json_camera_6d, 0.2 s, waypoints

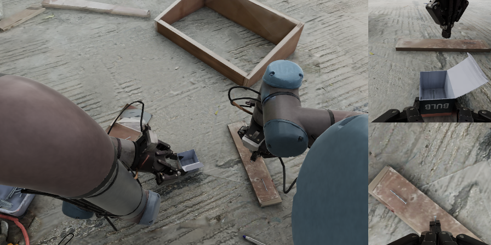R 202 94 836, 0 62 78, -78 -49 39, 2. L -9 123 848, 77 23 60, 24 76 -60, 47. Camera 759, 0 -62 -78
{"right": {"position": [0.202, 0.094, 0.836], "rotation": [-0.623, 0.611, -0.487, -0.782, -0.488, 0.388], "gripper": 0.002}, "left": {"position": [-0.009, 0.123, 0.848], "rotation": [0.594, -0.606, -0.529, 0.241, 0.762, -0.601], "gripper": 0.047}}

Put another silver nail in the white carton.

{"right": {"position": [0.202, 0.092, 0.833], "rotation": [-0.623, 0.613, -0.485, -0.782, -0.489, 0.386], "gripper": 0.000}, "left": {"position": [-0.010, 0.123, 0.848], "rotation": [0.595, -0.605, -0.530, 0.241, 0.763, -0.600], "gripper": 0.047}}
